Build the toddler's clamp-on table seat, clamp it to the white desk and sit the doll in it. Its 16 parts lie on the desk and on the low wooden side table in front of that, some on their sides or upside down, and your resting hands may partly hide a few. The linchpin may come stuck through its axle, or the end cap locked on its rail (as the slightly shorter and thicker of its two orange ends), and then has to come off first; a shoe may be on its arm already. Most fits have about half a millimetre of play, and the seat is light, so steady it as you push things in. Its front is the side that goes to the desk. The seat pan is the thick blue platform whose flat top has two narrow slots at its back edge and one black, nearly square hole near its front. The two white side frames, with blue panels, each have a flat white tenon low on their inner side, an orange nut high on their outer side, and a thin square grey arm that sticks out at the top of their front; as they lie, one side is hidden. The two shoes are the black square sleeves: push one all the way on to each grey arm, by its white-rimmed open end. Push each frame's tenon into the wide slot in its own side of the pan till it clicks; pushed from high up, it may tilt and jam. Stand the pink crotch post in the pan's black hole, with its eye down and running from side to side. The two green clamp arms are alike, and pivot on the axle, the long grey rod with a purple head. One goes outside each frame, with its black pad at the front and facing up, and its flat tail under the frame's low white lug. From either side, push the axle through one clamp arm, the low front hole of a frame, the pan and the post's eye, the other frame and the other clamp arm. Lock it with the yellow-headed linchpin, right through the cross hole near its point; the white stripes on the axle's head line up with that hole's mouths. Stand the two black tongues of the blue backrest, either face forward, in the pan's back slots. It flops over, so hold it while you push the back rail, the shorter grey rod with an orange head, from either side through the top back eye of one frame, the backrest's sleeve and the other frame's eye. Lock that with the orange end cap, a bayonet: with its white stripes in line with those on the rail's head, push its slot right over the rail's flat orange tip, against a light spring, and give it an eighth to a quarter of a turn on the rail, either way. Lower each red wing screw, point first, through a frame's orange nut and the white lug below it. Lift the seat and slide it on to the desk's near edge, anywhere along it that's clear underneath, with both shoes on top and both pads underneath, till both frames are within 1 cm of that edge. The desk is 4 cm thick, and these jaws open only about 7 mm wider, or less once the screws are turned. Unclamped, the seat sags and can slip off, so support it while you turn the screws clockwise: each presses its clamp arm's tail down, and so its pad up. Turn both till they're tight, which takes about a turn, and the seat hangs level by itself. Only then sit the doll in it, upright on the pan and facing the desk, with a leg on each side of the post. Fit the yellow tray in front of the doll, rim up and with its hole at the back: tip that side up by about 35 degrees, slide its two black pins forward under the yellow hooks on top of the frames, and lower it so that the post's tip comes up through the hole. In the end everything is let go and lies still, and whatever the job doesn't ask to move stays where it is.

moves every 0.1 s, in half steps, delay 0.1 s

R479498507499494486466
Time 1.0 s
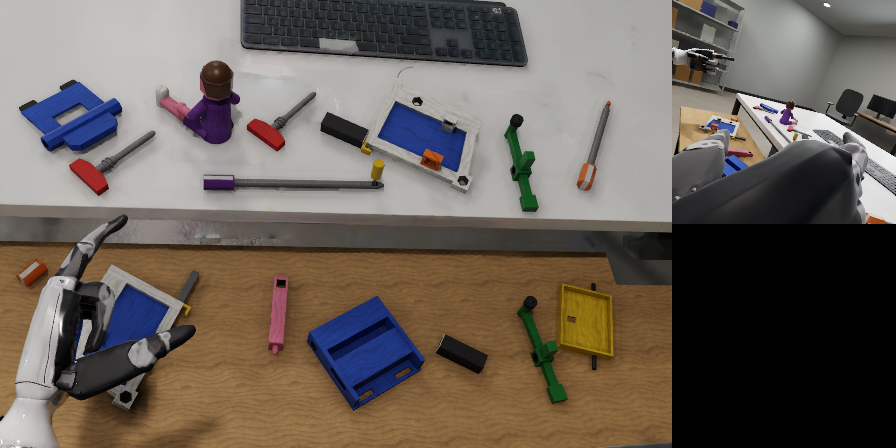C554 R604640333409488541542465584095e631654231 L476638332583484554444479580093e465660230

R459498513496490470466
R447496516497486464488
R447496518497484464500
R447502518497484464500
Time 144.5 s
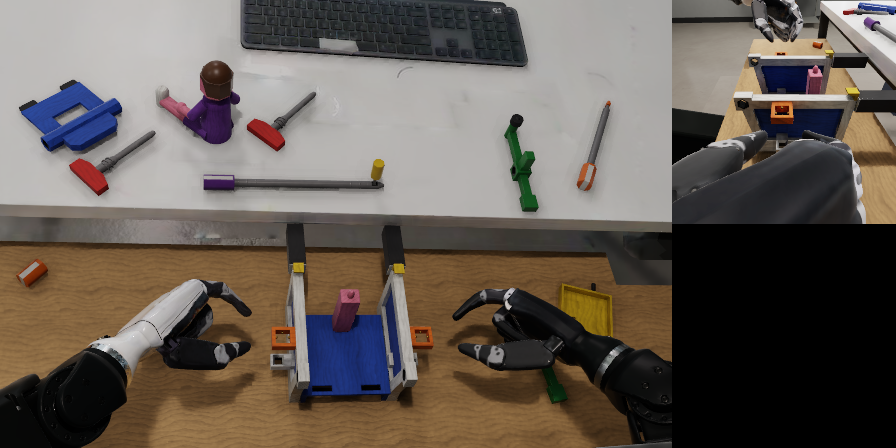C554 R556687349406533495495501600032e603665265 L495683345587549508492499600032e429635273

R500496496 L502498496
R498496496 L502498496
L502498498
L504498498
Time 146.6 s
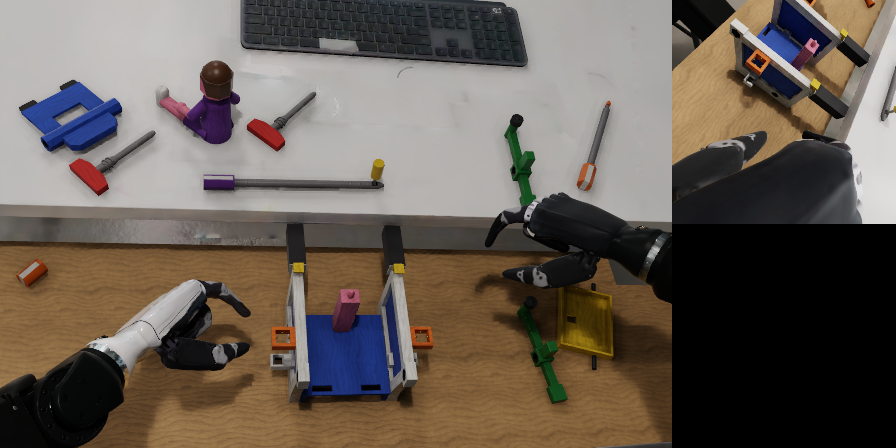C554 R566672367438578491445465575032e624649291 L495683344587548507492500600032e429634272

R515470537526482478500e539444547
R515470537526482478500e543438547
R521472538526482476500
R519472539528482478500
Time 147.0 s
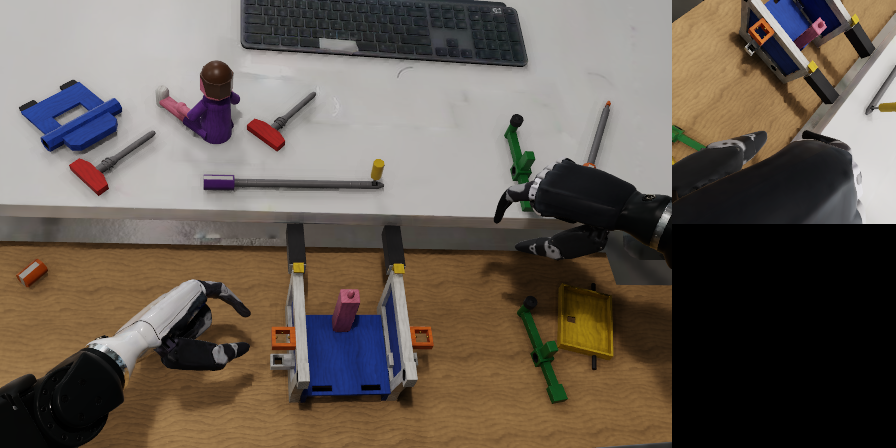C554 R568667373450587498431462561032e630640299 L495683344587548507492500600032e429634272

R517474539528482476500
R523476538526482474500
R521474540526482476500e524404550
R523478540528482474500
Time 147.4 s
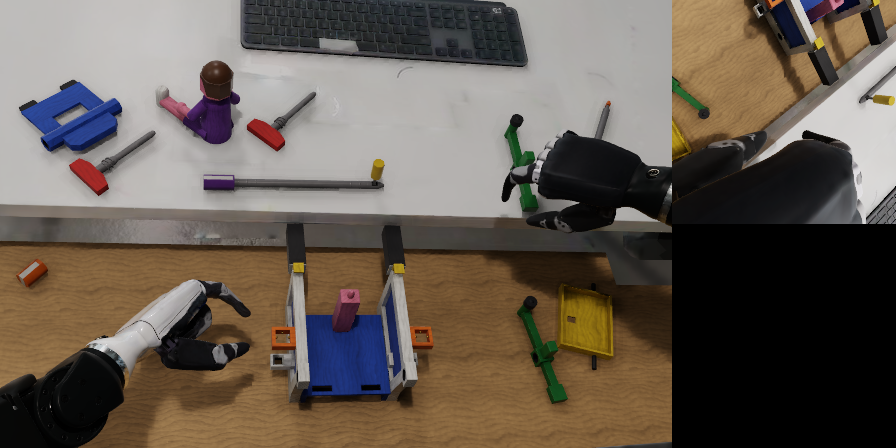C554 R570664378462592507419463545032e636626308 L495683344587548507492500600032e429634272

R523476542528482474500
R517480539526482478500e497426538
R515482537528480476500
R515486537528480476500
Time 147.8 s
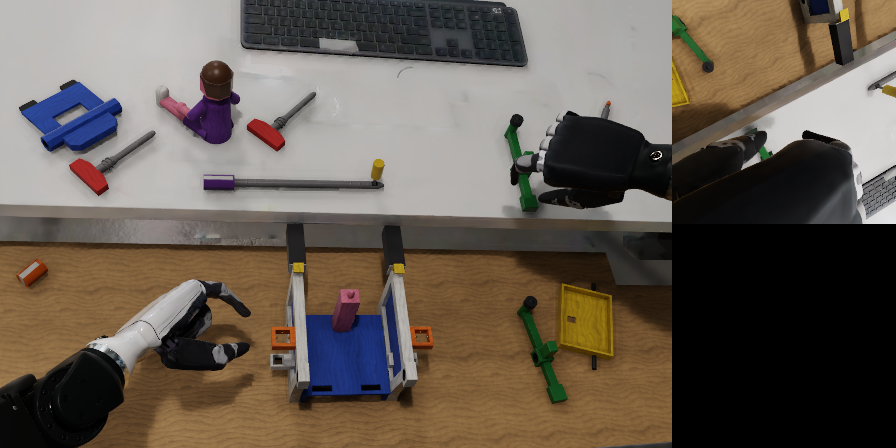C554 R574662385475595520409471528032e637612315 L495683344587548507492500600032e429634272

R509488537526482480500
R510496535526482478500
R508498535526482480500e476466526
R506502531521482482500e474468526
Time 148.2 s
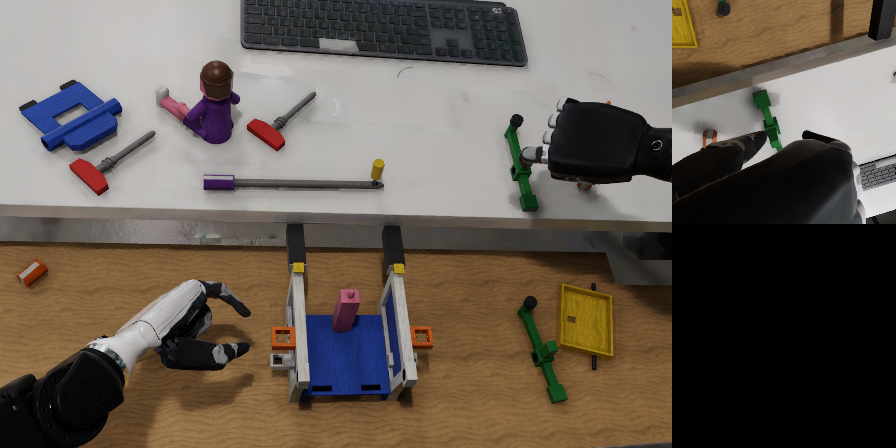C554 R578661391487593534402481512032e635606319 L495683344587548507492500600032e429634272

R510502531522484480500
R504498526517488485500
R499504518513490491500
R499506514511490493500e479482517
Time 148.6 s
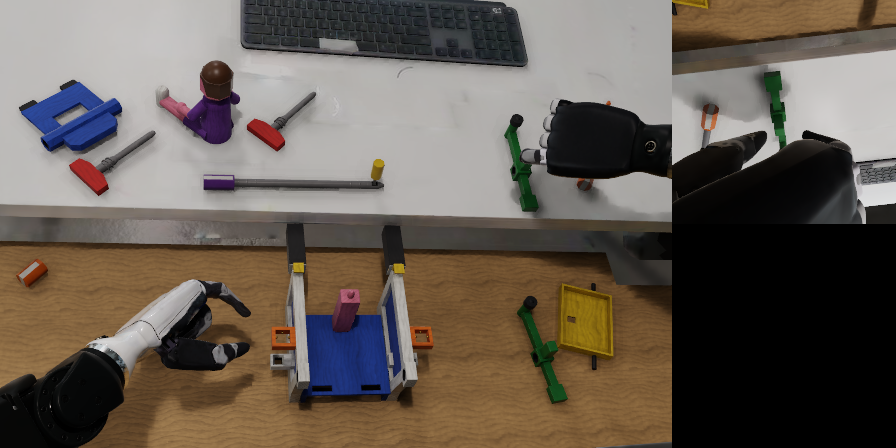C554 R580663396494589544400492501032e631603322 L495683344587548507492500600032e429634272

R499506512511490491500e479480517
R501502514511490489500
R499500516511490491500
R499504512508494495500
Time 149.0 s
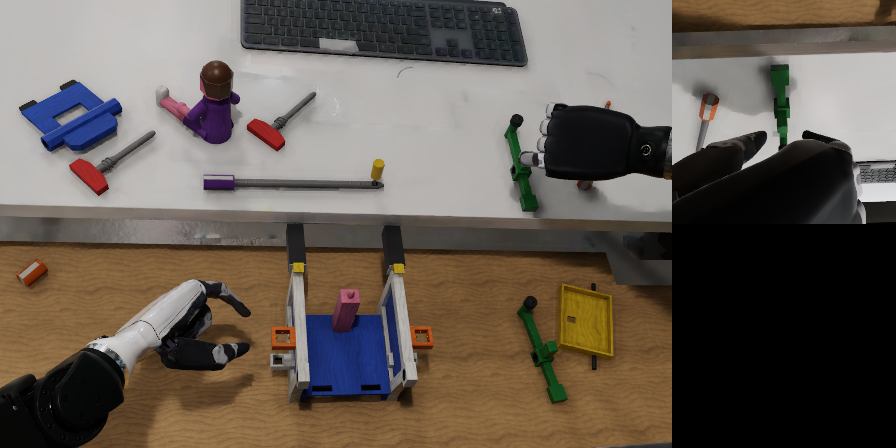C554 R581665398496587550400498495032e628601324 L495683344587548507492500600032e429634272

R496500506504496498500
R496500502e494490506
Re494490506
R496496502
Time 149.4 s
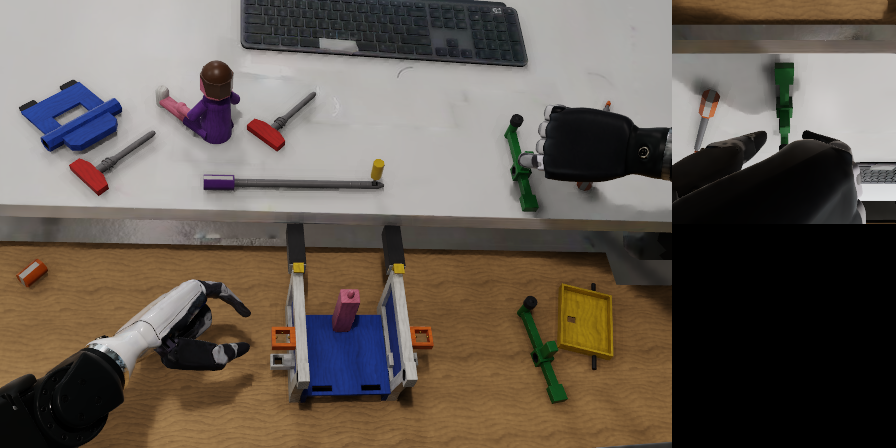C554 R581666399497586551400500494032e627601325 L495683344587548507492500600032e429634272

R494492504
R496496502
hold
hold
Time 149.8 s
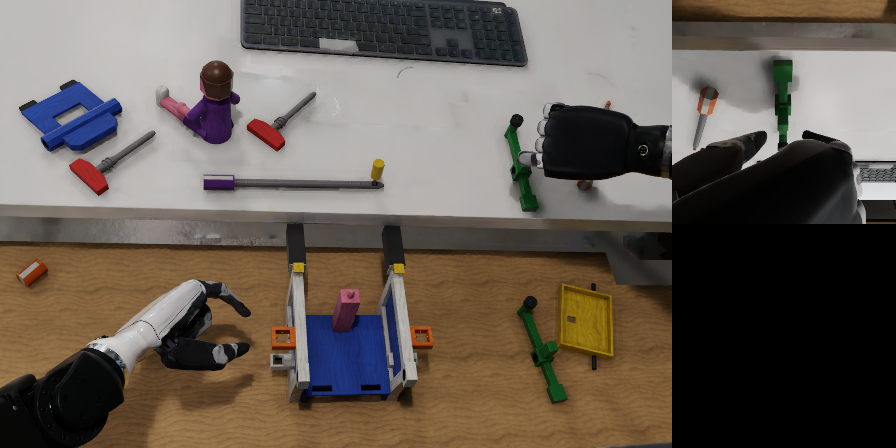C554 R580665399496586552400500493032e626600325 L495683344587548507492500600032e429634272

hold
hold
R499516508
R499528516
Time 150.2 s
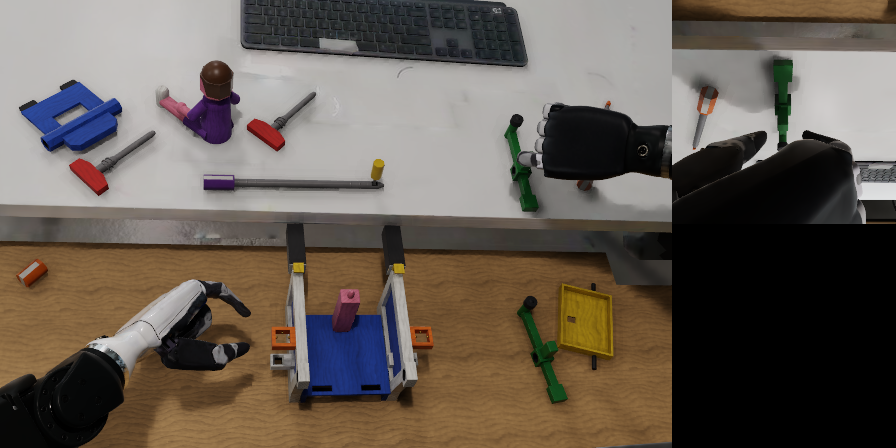C554 R580665400496585552400500493032e625601326 L495683344587548507492500600032e429634272

R497536514
R498536506
R500530502
R502526502
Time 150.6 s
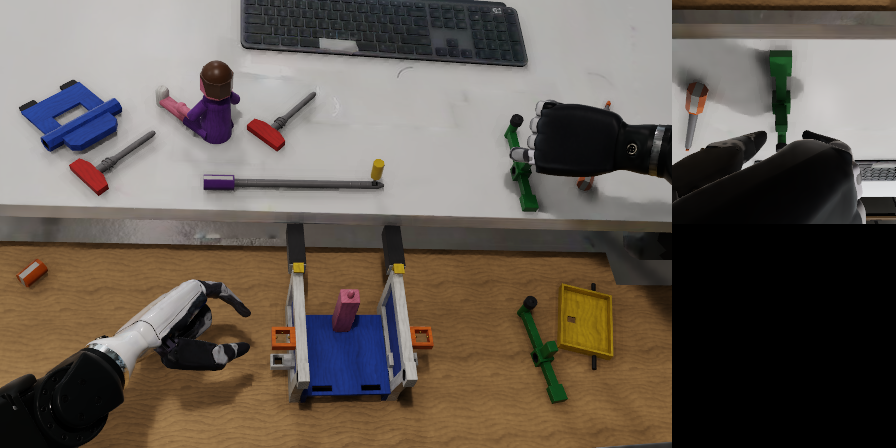C554 R580668403495584554400499493032e620605327 L495683344587548507492500600032e429634272

R502524504
R500524502e469512506
R498522502e469512506
R500518502498500496479
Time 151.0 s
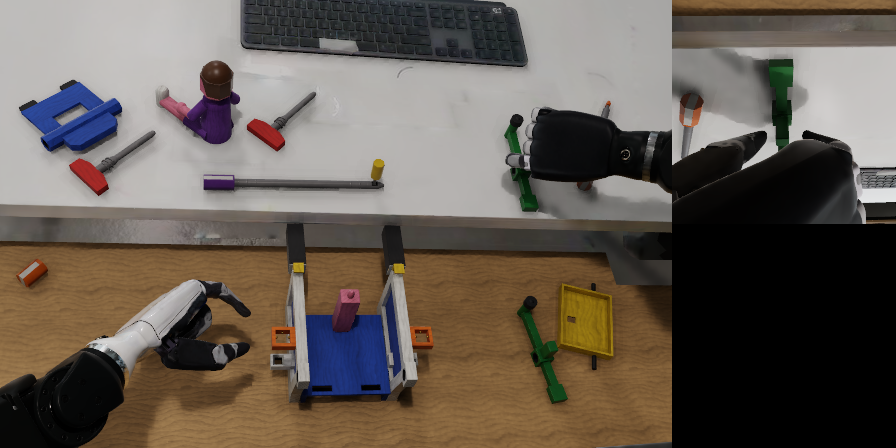C554 R580673404496585552400499493032e615608328 L495683344587548507492500600032e429634272

R498510506498502500479
R500508502498500500477
R500508500498500500487
R500508496498500500494
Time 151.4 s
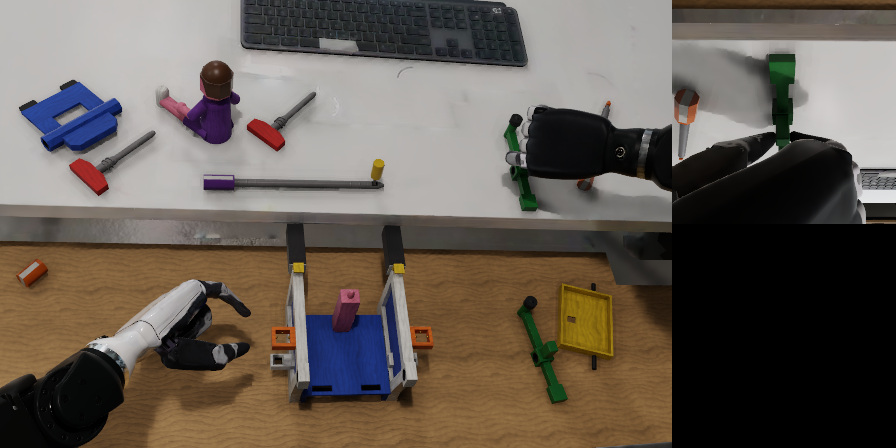C554 R580673406496585553400500493011e611610329 L495683344587548507492500600032e429634272

R502508496498500500494
R504508496498502498494
R502508496
R504506496
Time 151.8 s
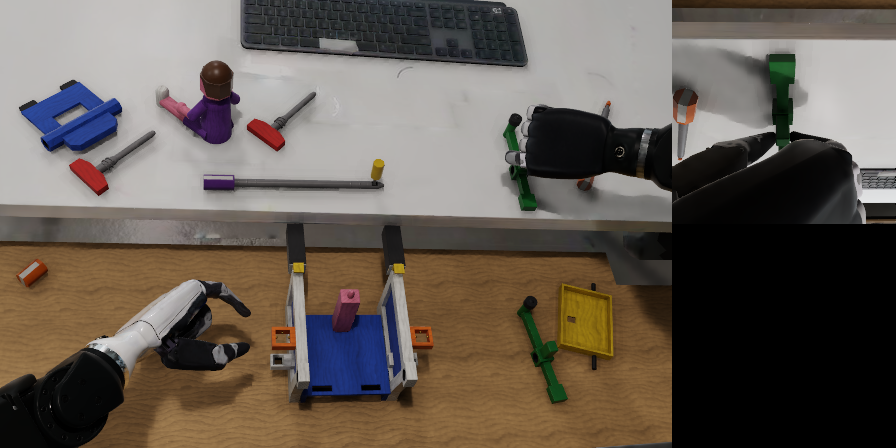C554 R580673406496585553400499493011e610610329 L495683344587548507492500600032e429634272

R504506496
R502506498
R502504498
R502504496
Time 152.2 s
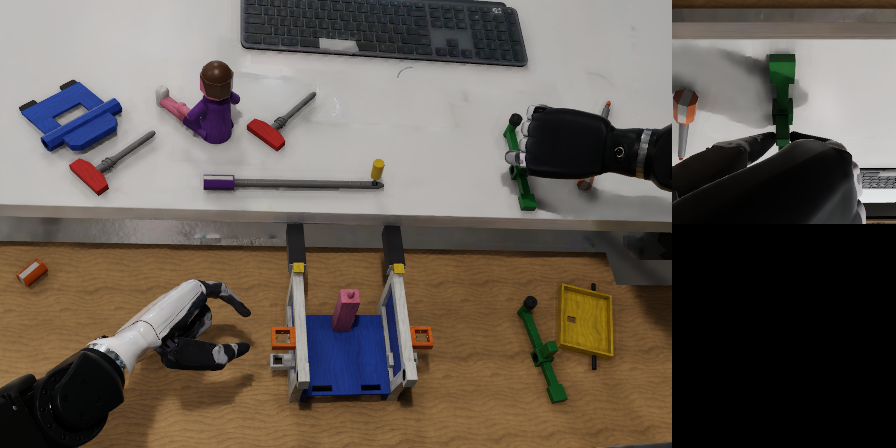C554 R580673406496585553400499494011e610610329 L495683344587548507492500600032e429634272

R502504498
R502504498
R502504498
R502504498
R502504498
R498504496
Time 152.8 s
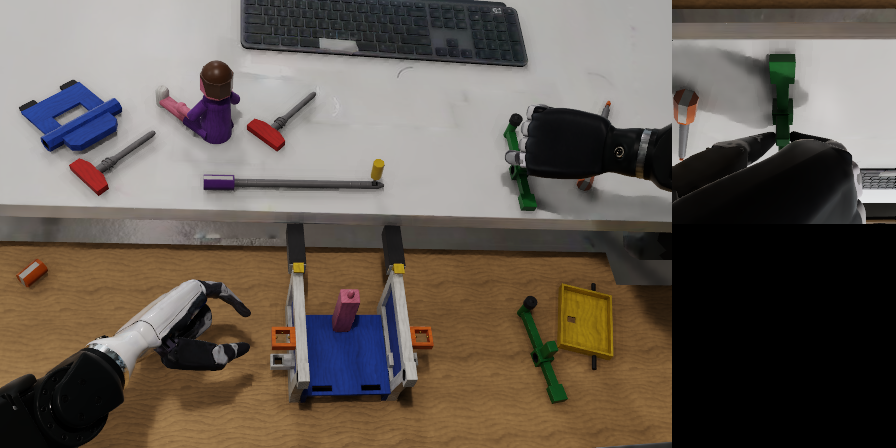C554 R580673406496585553400499494011e611610329 L495683344587548507492500600032e429634272

R500504496
hold
R502482500
R502464502502500500494
R502448504
R499432512506500502494
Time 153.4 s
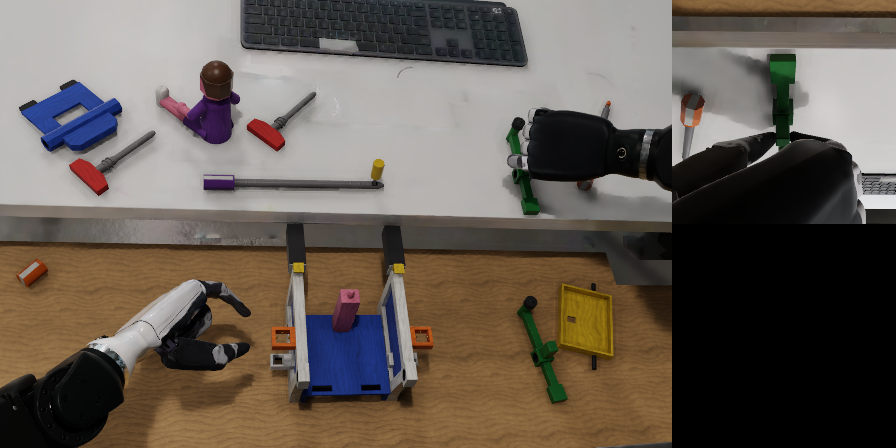C554 R581673404498586551400501494011e614607328 L495683344587548507492500600033e429634272

R497440518508500505494
R495454520508500507494
R491470515506500504494
R489472515506500504494
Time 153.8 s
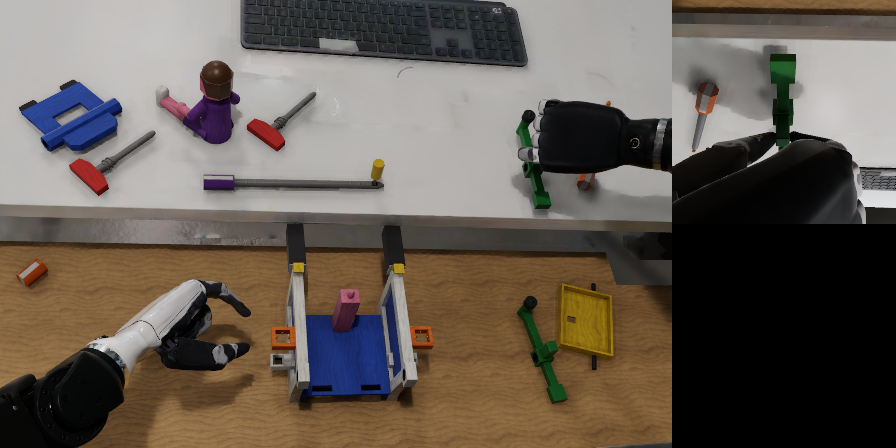C554 R582668404499586551400503494011e618602328 L495683344587548507492500600033e429634272

R487474513506500506494
R487474513506500506494
R491478511
R493486508
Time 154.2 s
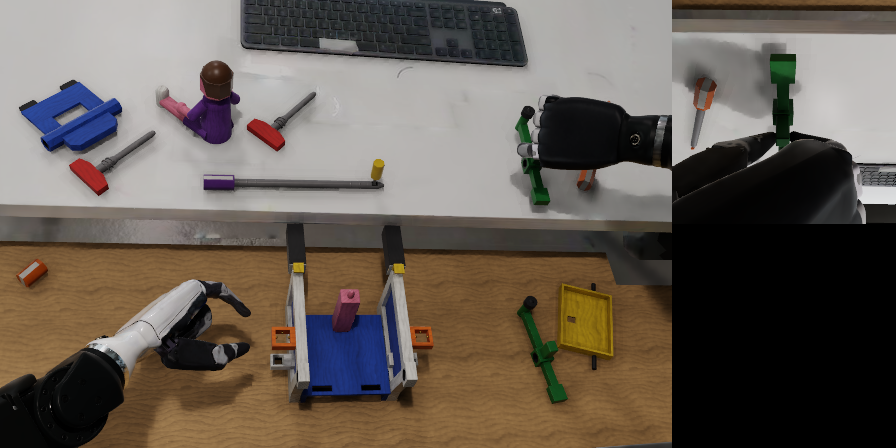C554 R581667405498586551400501494011e617602329 L495683344587548507492500600033e429634272

R496492504
R498496502
hold
hold
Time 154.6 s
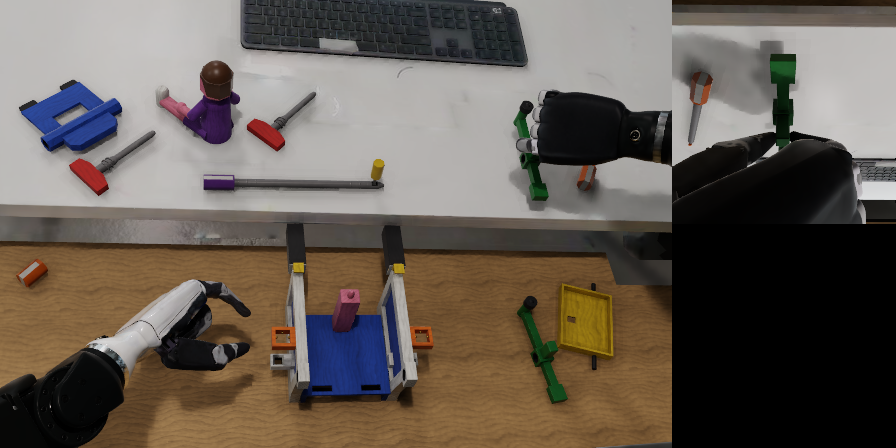C554 R580666405497585552400500493011e618601329 L495683344587548507492500600033e429634272

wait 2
R477494484500496498494 L486488503508496507500
R452488466500492498494 L473478506515492513500
R441482460498490500494 L463474507517490515500
R445478462500492500494 L464476505515490515500
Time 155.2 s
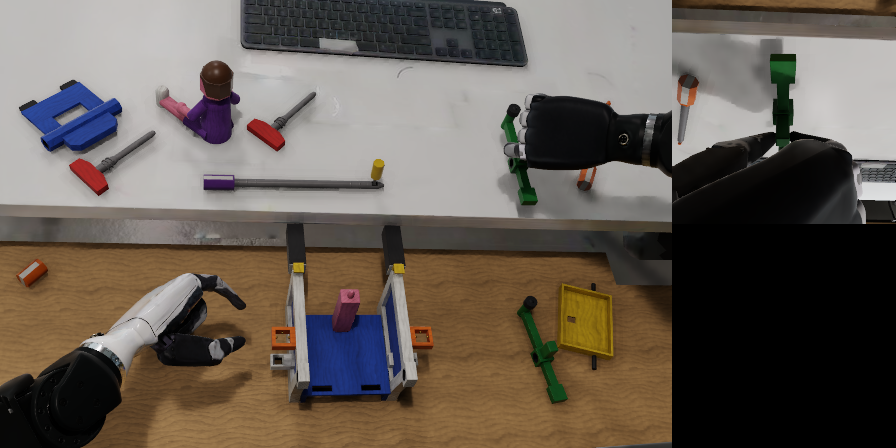C554 R574665401496586552401501490011e619598329 L493680345585551512490493599033e427633271

R446476464500492498494 L464474505517490515500
R445476462500490500494e500462506 L466474506517492515500
R444472464500490500494 L466474506515492515500
R447474462500490496494 L466474506517492515500
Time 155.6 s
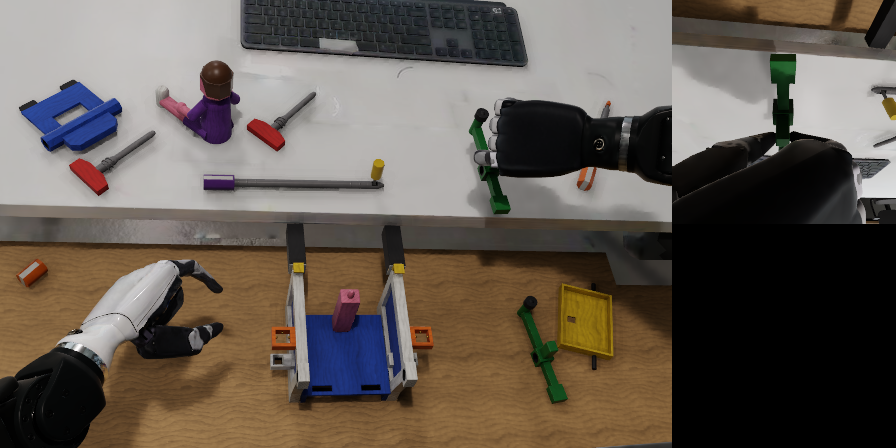C554 R563660393492586551401500484011e621593329 L487674346579557523486480597033e424629268

R442472464500492498494 L466472506517492515500
R443474462500490500494 L466474506517490515500
R441476462500490500494 L467472508517490515500
R439476461500490498494 L468474506517492515500
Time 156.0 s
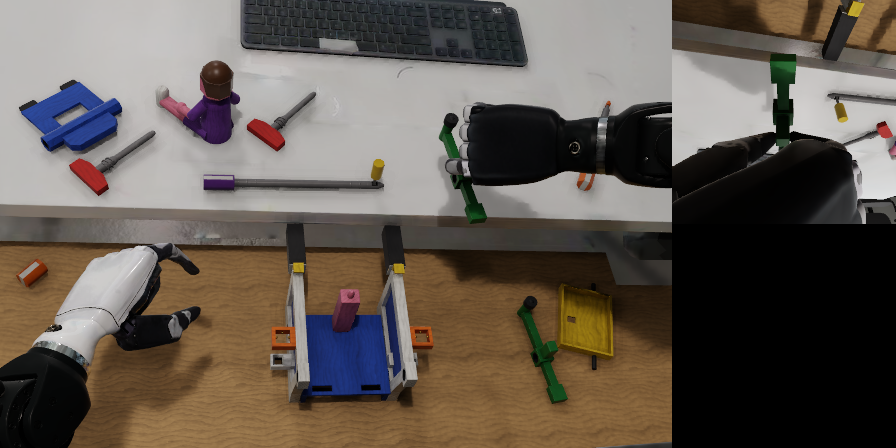C554 R552655386489586550402501478011e619587330 L481669348571561534483467593033e421626266

R458484475500492498494 L478484502509494509500
R456486473500492500494 L476484502509494509500
R450488466500494498494 L471476506515492513500
R441486460500492498494 L465472508517490515500
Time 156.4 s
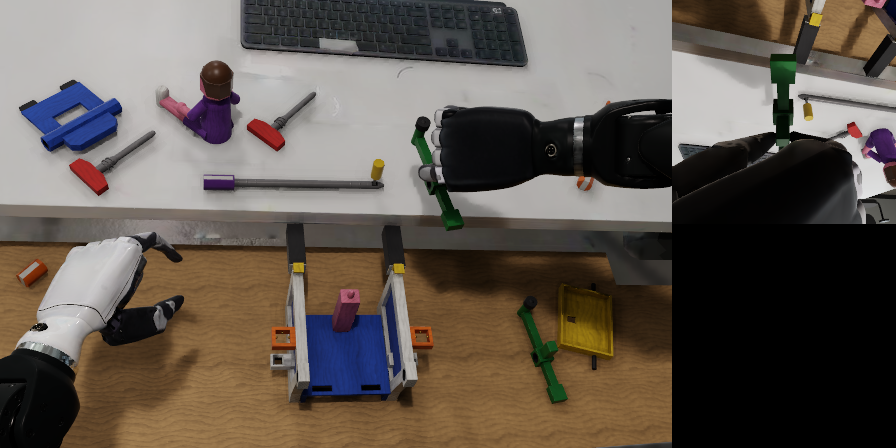C554 R543652380488586549404501473011e616585331 L477664348565563542482458589033e420624264

R433488457500488500494 L478484502509494509500
R433492457498488500494 L490496499
R437496457498490498494 L496500500
R435502457500490498494
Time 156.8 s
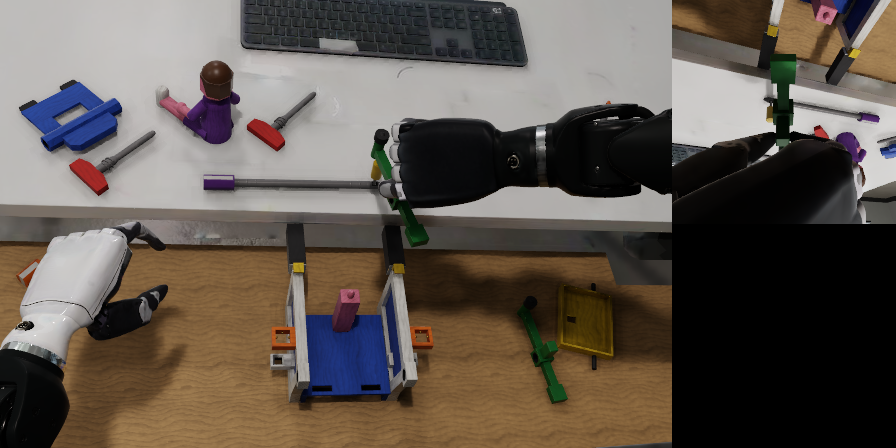C554 R531650372485587547406501467011e610584333 L474662349561563547482453586033e419622263

R435508455500490498494
R435514455498490498494 L496500502
R437524455498488500494
R441532458500490498494
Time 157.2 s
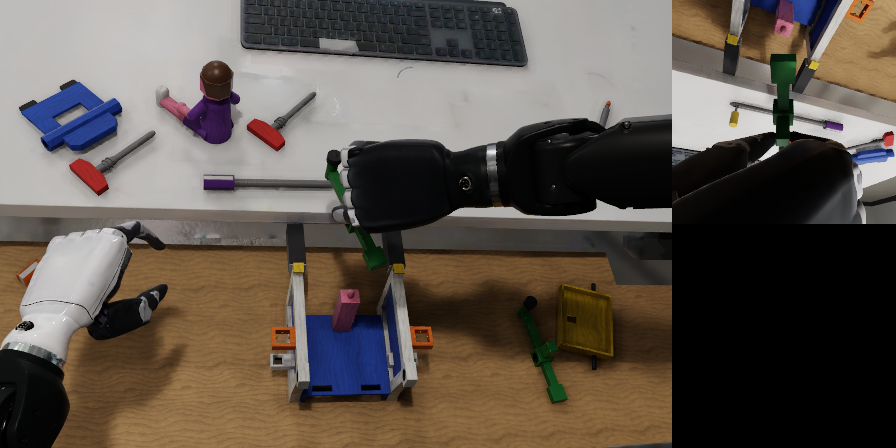C554 R519651365482587546408502461011e602585334 L474661349561563548482452586033e419622263

R445536460500492498494
R449546460500490498494
R451552462500490498494
R453554462498492498494
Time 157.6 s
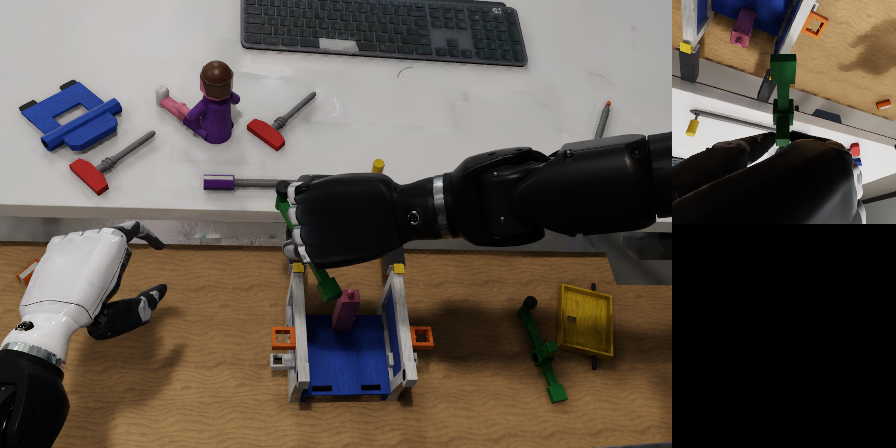C554 R508657357479587544411501455011e593590335 L474661349560563548482452586033e419622263

R453556462498492498494e458556493
R455560463498492498494e459560489 Le503508492
R457562463496494498494 Le503508492
R459566463498492498494 L502504498
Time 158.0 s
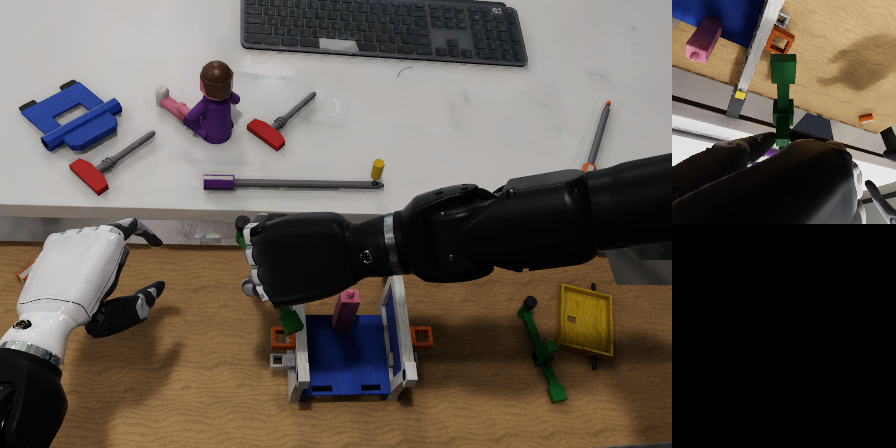C554 R499666352477587543413501451011e585599334 L473661349560563549481451585033e419623262

R460568465500492498494 L502504498
R465570463498492498494
R464572465498492498494
R466572467498494498494
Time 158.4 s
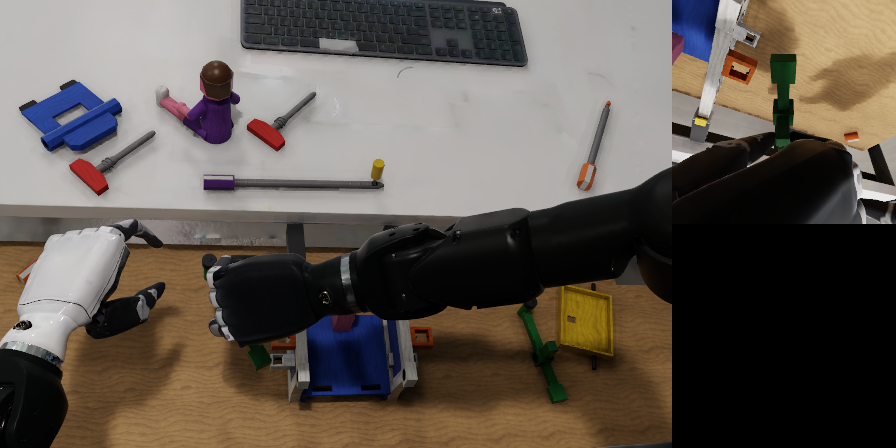C554 R491678347476587542415502447011e577608330 L473661349560563549481452586033e419623262

R470568468498494498494
R480548474
R485540479
R487538483
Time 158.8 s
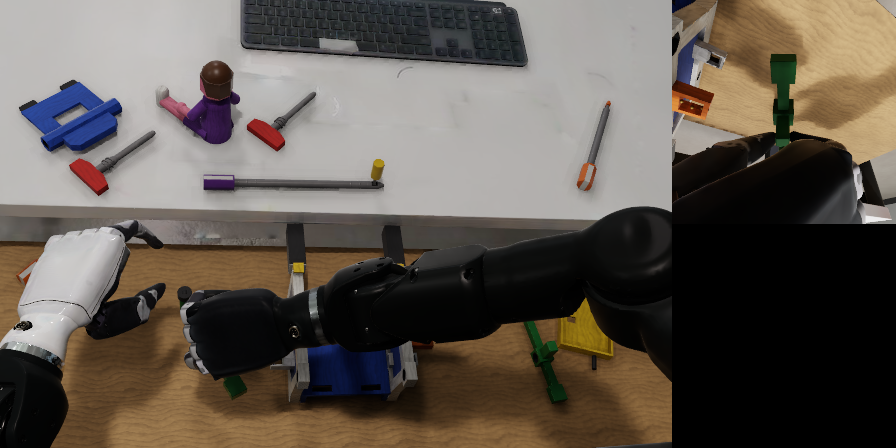C554 R486688343475588541416501445011e569616326 L473661349560563549481452586033e419623262

R487538483498496498494
R487532483
R491526487
R495522488
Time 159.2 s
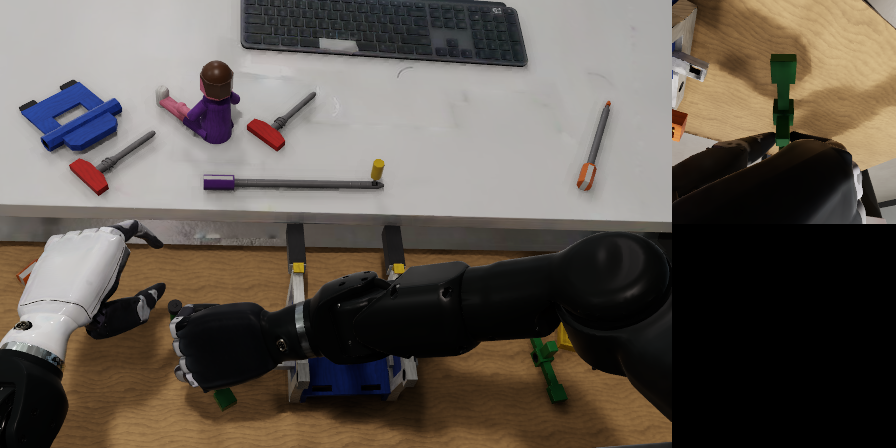C554 R483693342474588540417501444011e566620323 L473661349560563549481452586033e419623262

R495522488
R495520490500496498494
R495520488
R497518490e497522486
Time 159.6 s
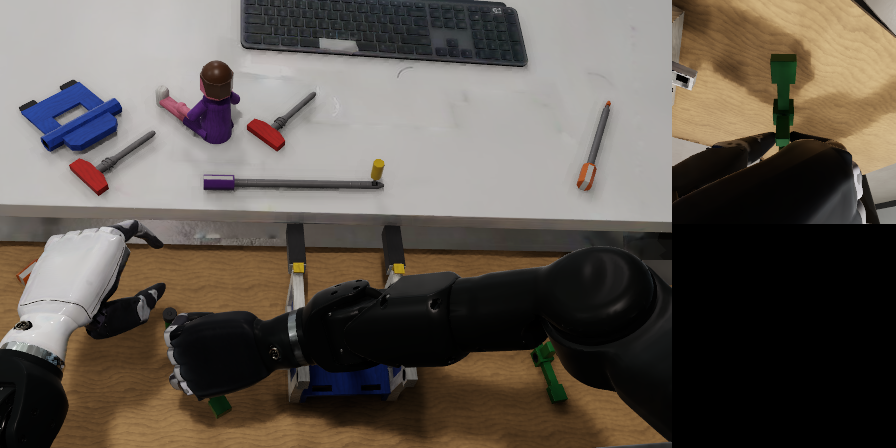C554 R482696341474588540417501444011e564622321 L473661349560563549481452586033e419623262

R499514490e501518490
R500508494
R500506496
R500504498
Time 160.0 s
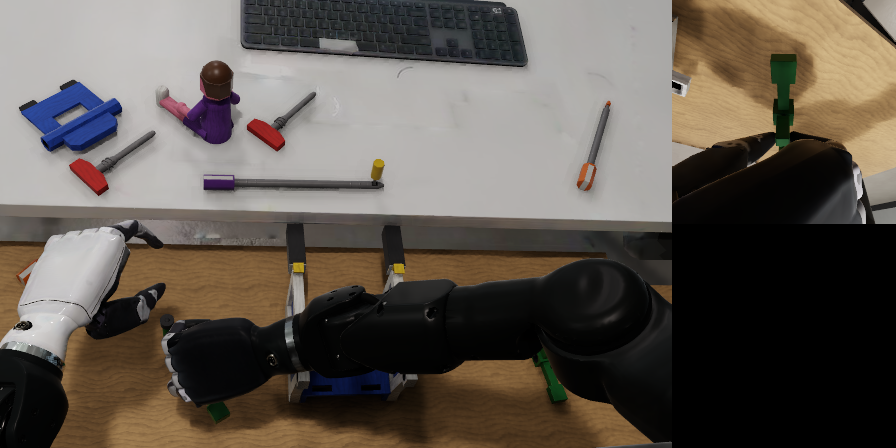C554 R482697340474588540418502443011e563625319 L473661349560563549481452586033e419623262

R500504496
R500504494
R502504496
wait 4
R502510500
R502516500
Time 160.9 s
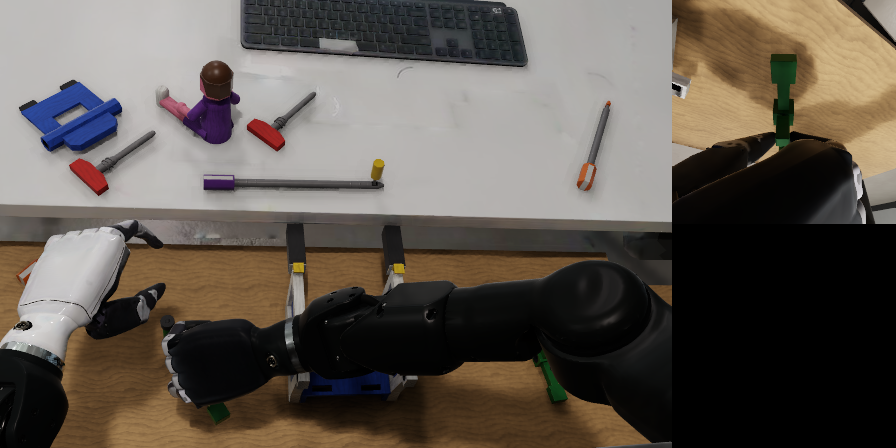C554 R482698340474588540418502443011e563625319 L473661349560563549481452586033e419623262

R500518498
R500518496
R500512496
R500510496
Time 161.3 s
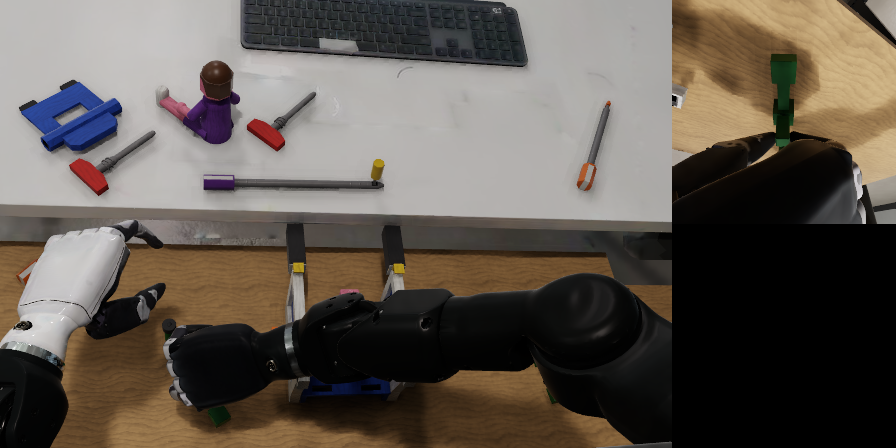C554 R482701340475588540418502443011e562627317 L473661349560563549481452586033e419623262

R500512498
R500512498
R500508496
R500506496
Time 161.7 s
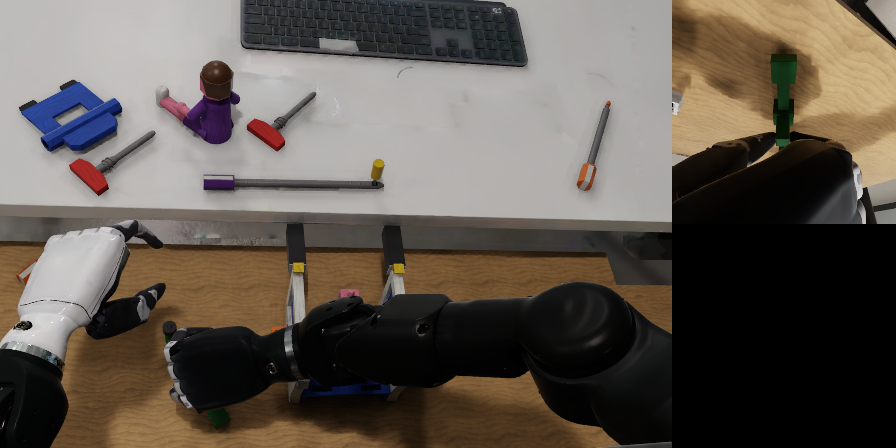C554 R482702340474588540418502443011e561628316 L473661349560563549481452586033e419623262

R500506496
R500506496
R502506496
R502504494
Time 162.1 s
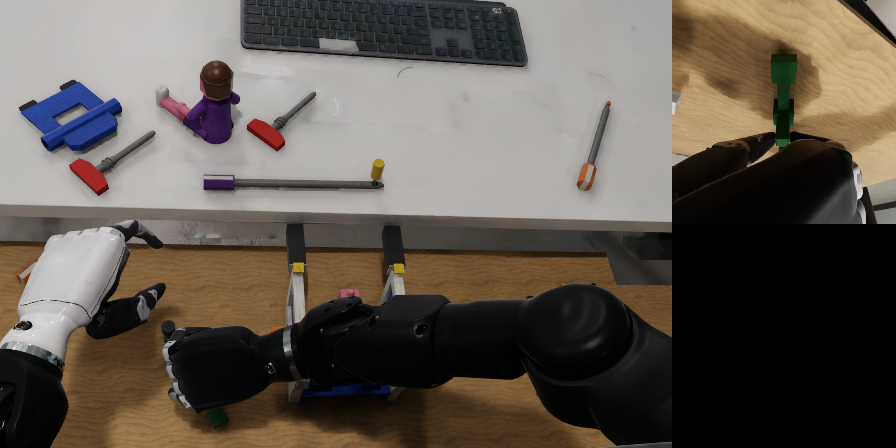C554 R482702340474588540418502443011e561628316 L473661349560563549481452586033e419623262

R502504496
R504504498
R502504498
R502504498
R502502496
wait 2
R500500500500498498514
R500500500500498498510
hold
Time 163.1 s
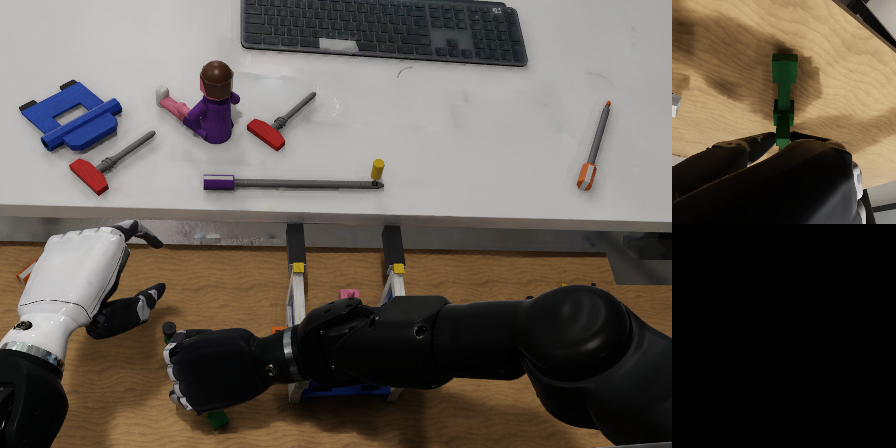C554 R482703339475588540418502443011e561629316 L473661349560563549481452586033e419623262

R498496504
R496494506
R496494506
R498490504502502502520
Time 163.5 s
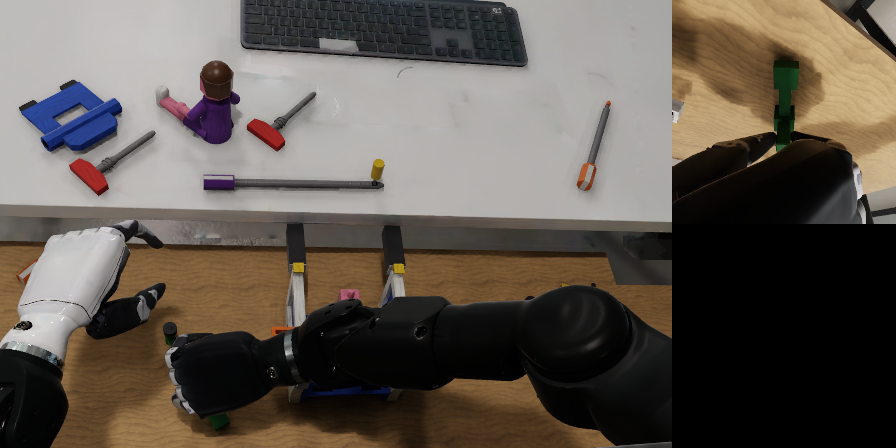C554 R483704339476589539419503442012e561629316 L473661349560563549481452586033e419623262

R500486504502502502520
R504478498500502502510
R508470499
R515454491
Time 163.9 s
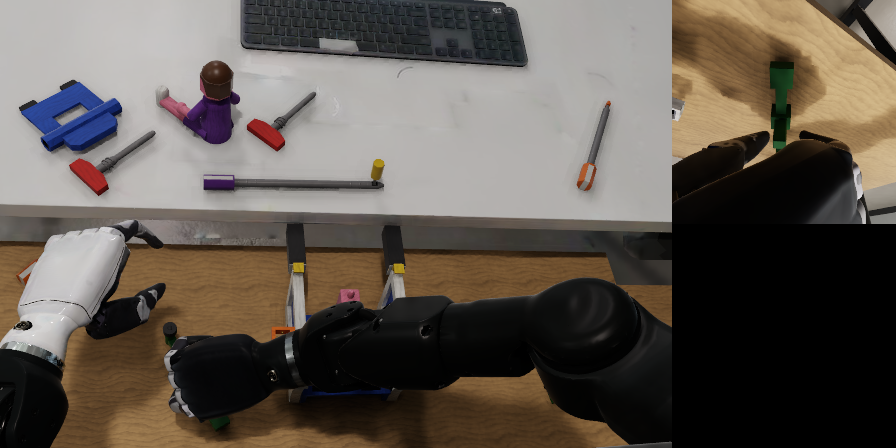C554 R483702337475589539419503442027e563627318 L473661349560563549481452586033e419623262

R519440487
R514456497
R506480506
R503496508
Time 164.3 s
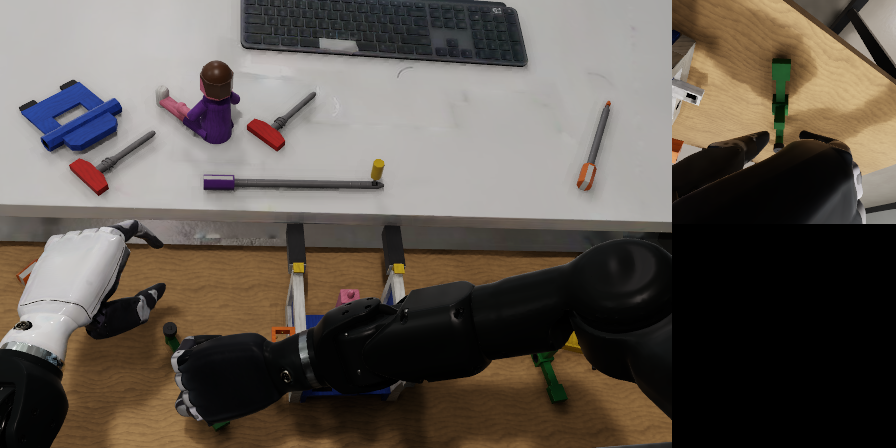C554 R485694334474589539419502441027e569622323 L473661349560563549481452586033e419623262

R502498506
R502498506
R501498508
R502498506
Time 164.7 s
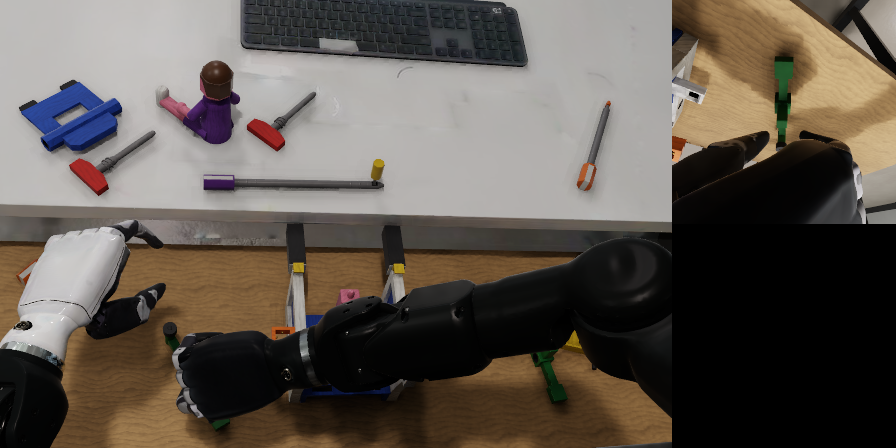C554 R485694334475588539419502442027e570622323 L473661349560563549481452586033e419623262

hold
hold
hold
hold
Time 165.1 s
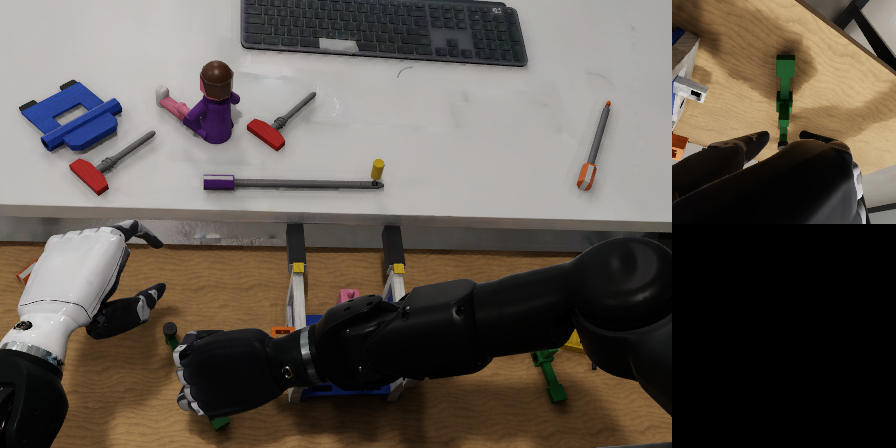C554 R486694335475588539418503442027e570622323 L473661349560563549481452586033e419623262

R498494494491508507500
R499490488481516515500
R501486486477518518500
R503488488477518518500
R503484492477520518500
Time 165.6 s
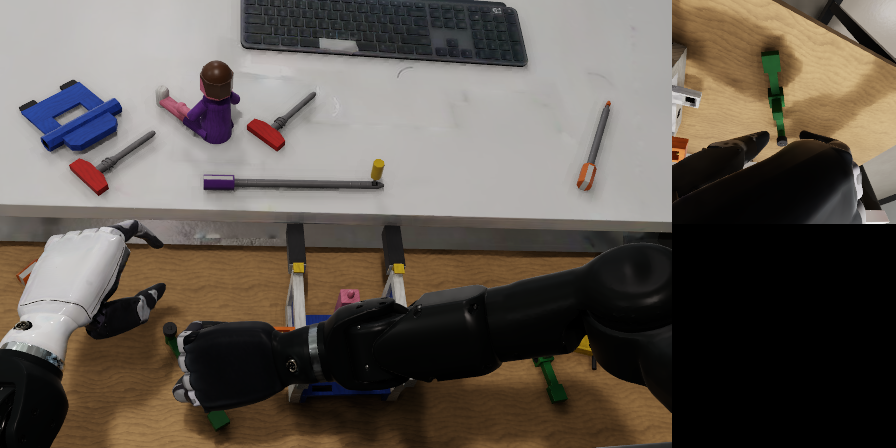C554 R485690335470590533413488452027e574624323 L473661349560563549481452586033e419623262

R504482494475520518500
R508482497475520518500
R510482501477520516500
R512480503479520517500
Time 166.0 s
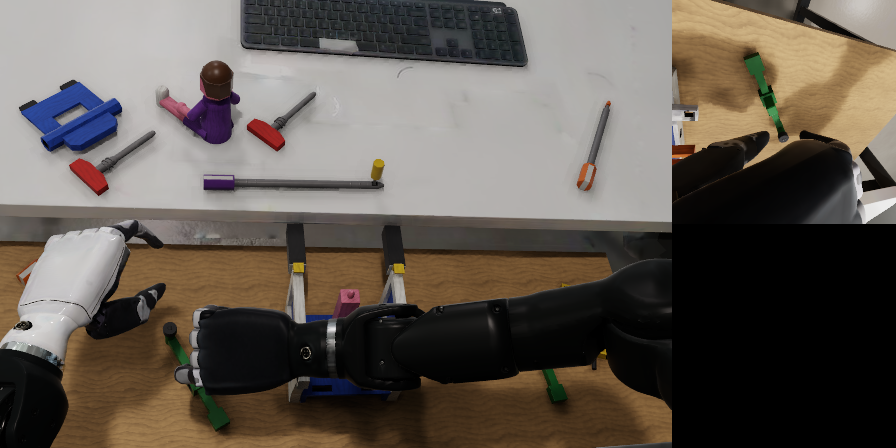C554 R485686335463590523410471469027e580628322 L473661349560563549481452586033e419623262

R514478505479520518500e539532483
R517480509477522518500e542536479
R521484512475524516500
R525484514477522514500 L503506488490492495500
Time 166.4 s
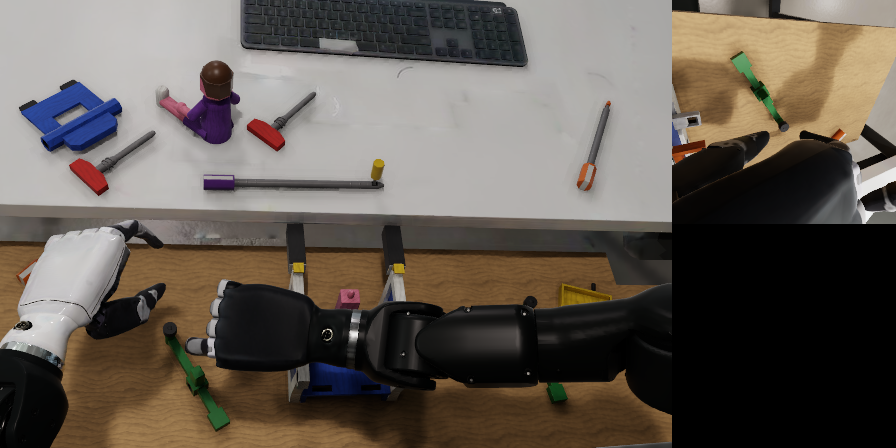C554 R488680337455588515411456488027e587633319 L473661349560563549481452586033e419623261

R527482518479522515500 L508512476479482488500
R529482520479524517500e540532473 L510526467473478486500
R531482520479524517500e538536469 L513536465473480486500
R522494508485514509500 L510552469475480488500
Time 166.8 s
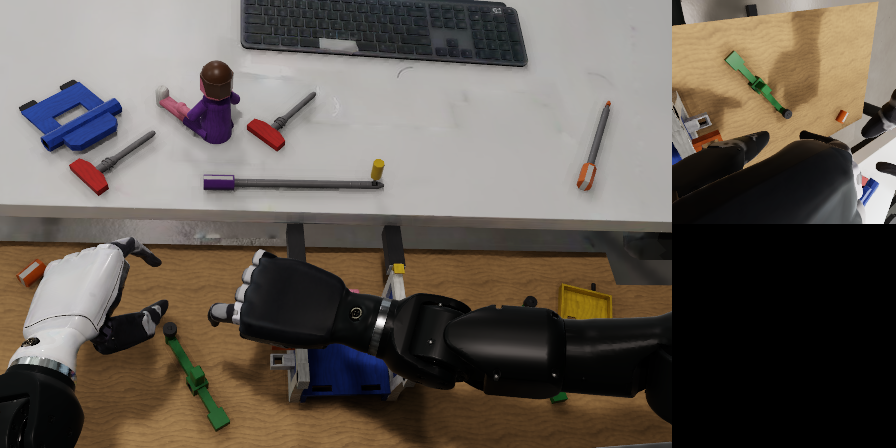C554 R492675342447584511416446509027e593636317 L474666344560565546467468589033e420624261

R510502499494504504500 L503554482478484496500
R502502496 L504532494488490499500
R500500496 L507540490490492495500
Re501516486 L505554486486488493500
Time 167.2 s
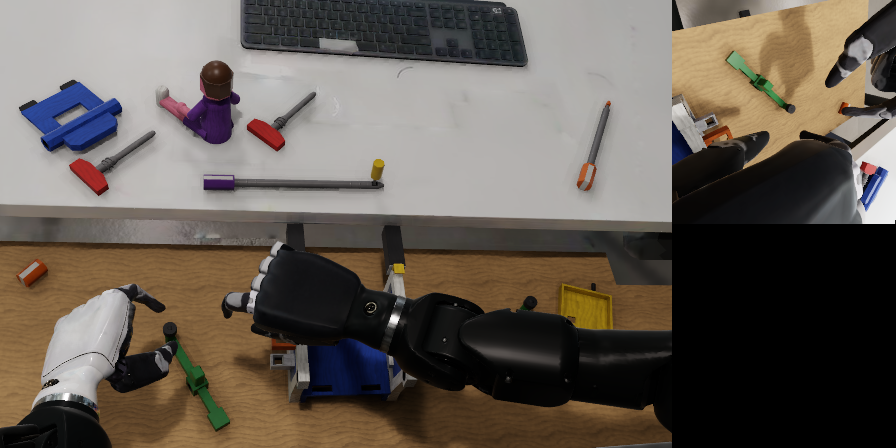C554 R494675343446583509418445515027e596639314 L476676340559568543456483588033e420620271

R500502496e501518482 L507560482485486491500
R498504494 L507542484490492495500
R496504494 L503534490492494495500
L500532494494492496500
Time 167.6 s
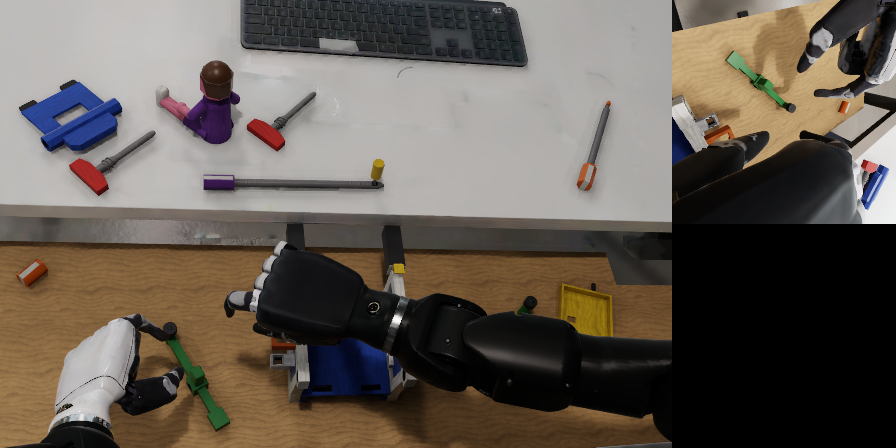C554 R495675343445583509419444516027e596641313 L477685337559569541450492586033e423625271

L501532492494492498500
L503528492494494498500
L502522494494496498500
Re499512488 L500518496496496498500
